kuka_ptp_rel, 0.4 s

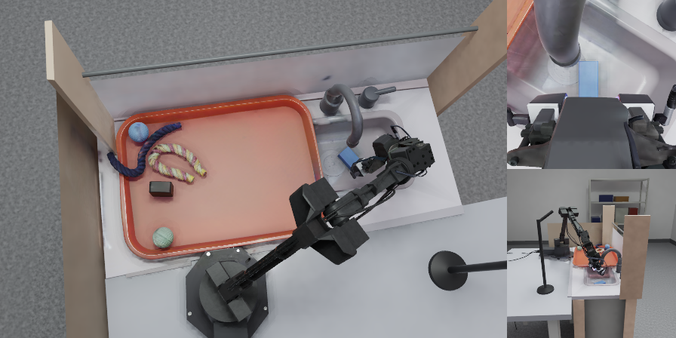R joints -59 31 -3 24 65 -107, 248 -307 97, 29 19 -94, 59 -81 2, 41. Camera 0 1 947, 26 -7 -96, -7 -100 5

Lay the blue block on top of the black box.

PTP_REL {A1 0.33, A2 0.82, A3 0.76, A4 0.58, A5 -1.45, A6 -0.27}
GRIP(41.3)
